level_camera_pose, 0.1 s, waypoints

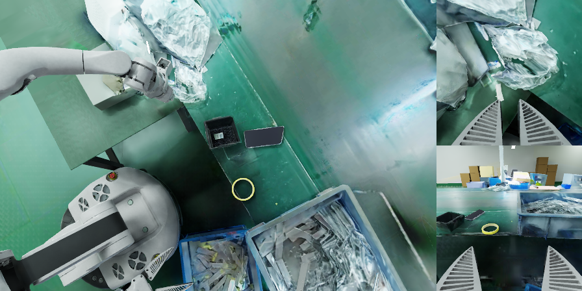R -121 1077 -248, 80 38 47, 51 1 -86, 119. L -193 1159 373, 6 99 12, 91 -1 -41, 28. Camera 1247, 1 99 15, 100 -1 0
R470769188580538547551501414119 L452790343506599512591499459028

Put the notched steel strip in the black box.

L449797346504600509596499470028
